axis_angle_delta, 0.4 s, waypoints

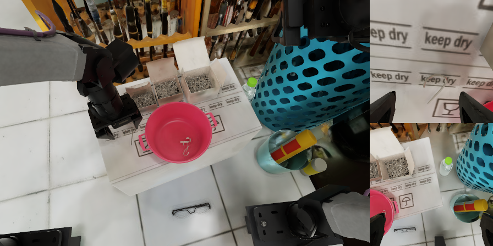R 278 -258 310, 49 -2 -87, -1 -100 1, 90. L 258 88 27, -16 -11 -98, 38 -93 4, 60. Camera 25 -19 539, 42 -10 -90, -11 -99 6

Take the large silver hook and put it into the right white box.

right position: 0.0 0.0 0.0
left position: -0.6 0.4 -2.3; rotation: 0.60 0.80 0.00 4.3; gripper: 6.1
